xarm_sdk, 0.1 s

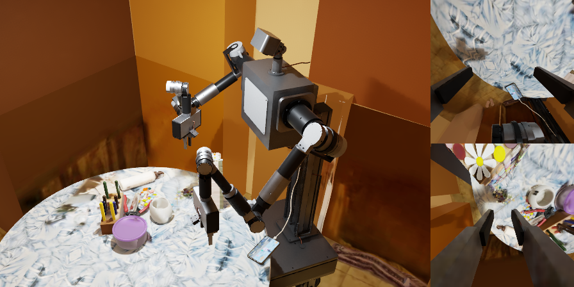R 373 -107 302, 1 -1 -100, 82 57 0, 23. L 463 429 290, 0 2 -100, 0 -100 -2, 82. Camera 782 1414 1386, -28 -78 -56, -94 34 0
right.set_servo_cartesian([372.5, -107.1, 302.4, 179.8, 0.8, 124.8])
right.set_gripper_position(236)
left.set_servo_cartesian([463.3, 429.5, 289.8, -178.9, -0.1, -0.2])
left.set_gripper_position(850)

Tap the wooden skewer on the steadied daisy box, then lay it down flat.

right.set_servo_cartesian([387.6, -127.8, 296.4, 179.8, 0.8, 115.4])
right.set_gripper_position(222)
left.set_servo_cartesian([463.3, 429.6, 289.6, -178.8, 0.0, -0.2])
